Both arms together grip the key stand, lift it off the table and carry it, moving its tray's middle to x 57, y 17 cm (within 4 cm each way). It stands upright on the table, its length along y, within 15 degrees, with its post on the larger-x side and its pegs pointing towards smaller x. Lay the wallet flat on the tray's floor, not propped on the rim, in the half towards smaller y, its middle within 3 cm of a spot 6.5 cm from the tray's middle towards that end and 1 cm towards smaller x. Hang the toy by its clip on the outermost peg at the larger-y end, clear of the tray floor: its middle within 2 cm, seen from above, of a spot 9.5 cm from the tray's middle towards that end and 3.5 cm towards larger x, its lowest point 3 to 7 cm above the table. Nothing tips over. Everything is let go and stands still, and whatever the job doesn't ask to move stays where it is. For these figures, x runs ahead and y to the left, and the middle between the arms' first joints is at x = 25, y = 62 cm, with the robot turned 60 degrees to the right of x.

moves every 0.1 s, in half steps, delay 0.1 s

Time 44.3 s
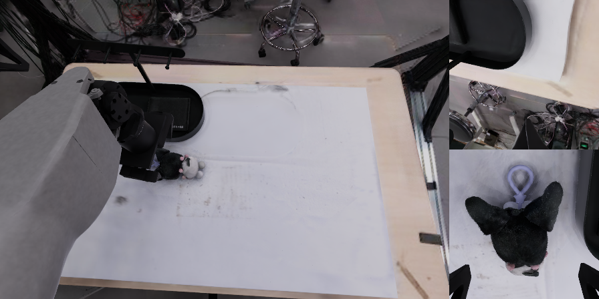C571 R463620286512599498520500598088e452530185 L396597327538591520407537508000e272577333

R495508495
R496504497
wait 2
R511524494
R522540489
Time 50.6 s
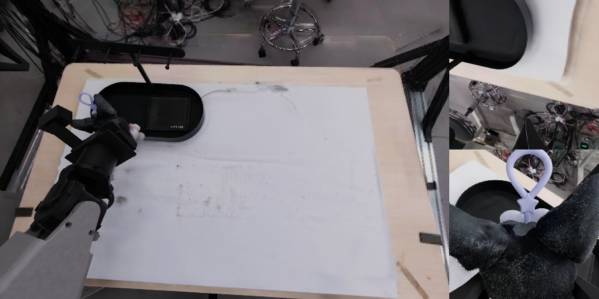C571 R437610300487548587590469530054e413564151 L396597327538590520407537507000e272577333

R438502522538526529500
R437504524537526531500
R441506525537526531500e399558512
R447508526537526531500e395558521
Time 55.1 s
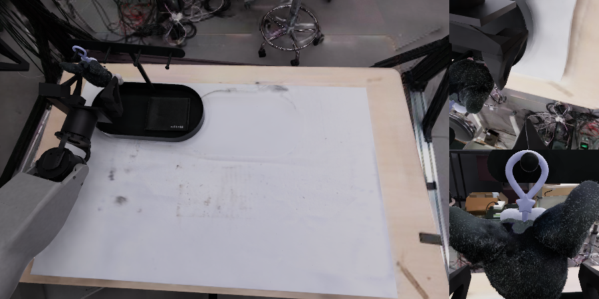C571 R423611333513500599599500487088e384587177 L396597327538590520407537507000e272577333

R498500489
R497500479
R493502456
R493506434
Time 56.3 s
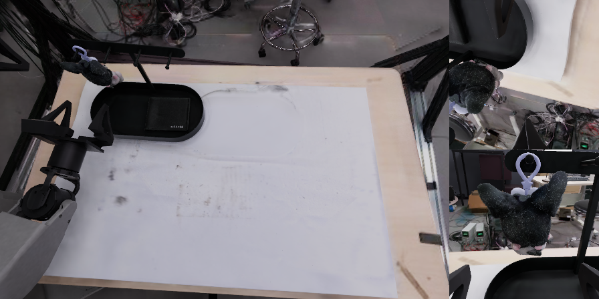C571 R420612315512500599599499488088e382583160 L396597327538590520407537507000e272577333

hold
hold
hold
hold
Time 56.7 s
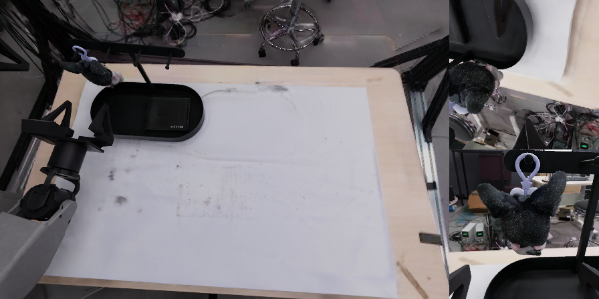C571 R420612315512500599599500488088e382583160 L396597327538590520407537507000e272577333

hold
hold
hold
hold
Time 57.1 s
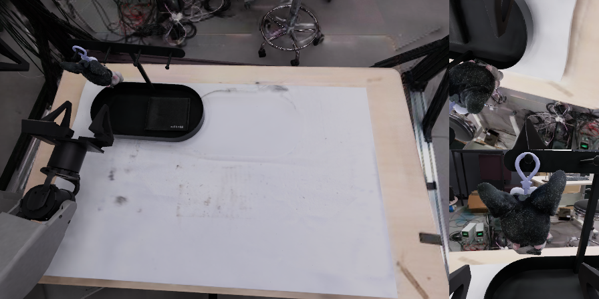C571 R420612315512500599599500488088e382583160 L396597327538590520407537507000e272577333

hold
hold
hold
hold
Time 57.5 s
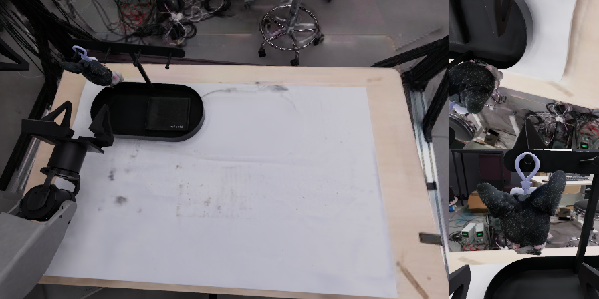C571 R420612315512500599599500488088e382583160 L396597327538590520407537507000e272577333

done
